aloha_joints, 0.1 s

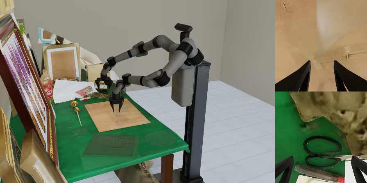R joints -35 65 -36 -65 -27 -18 -64, 430 -528 44, 2 -10 -99, 100 10 1, 87. L joints -48 8 -69 -85 -30 52 -76, 452 -51 44, 0 -1 -100, -97 23 0, 36. Camera 901 1644 821, -31 -89 -34, -94 33 0
[-0.832, 0.144, -1.200, -1.482, -0.529, 0.903, -1.322, 0.40, -0.604, 1.133, -0.624, -1.137, -0.464, -0.320, -1.115, 0.97]

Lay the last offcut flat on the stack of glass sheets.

[-0.829, 0.148, -1.197, -1.483, -0.531, 0.888, -1.315, 0.39, -0.600, 1.138, -0.633, -1.147, -0.462, -0.306, -1.109, 0.99]
